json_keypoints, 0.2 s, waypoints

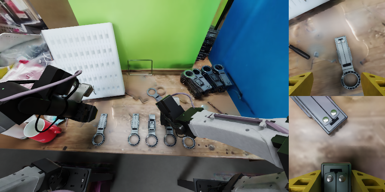R 286 -114 19, 48 5 -88, 4 -100 -3, 32. L 233 234 148, 35 -8 -93, -21 -98 1, 57. Camera 38 -25 587, 54 6 -84, 8 -100 -2
{"right": {"points": [228.0, -119.2, 124.4, 284.6, -87.9, 20.0, 286.8, -139.6, 18.6]}, "left": {"points": [191.0, 244.1, 259.9, 224.6, 196.7, 148.0, 240.9, 272.3, 147.6]}}

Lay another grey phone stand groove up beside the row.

{"right": {"points": [226.8, -119.7, 123.6, 283.5, -104.8, 18.4, 284.3, -124.8, 17.9]}, "left": {"points": [190.5, 244.7, 259.6, 224.1, 197.4, 147.6, 240.3, 273.6, 147.3]}}
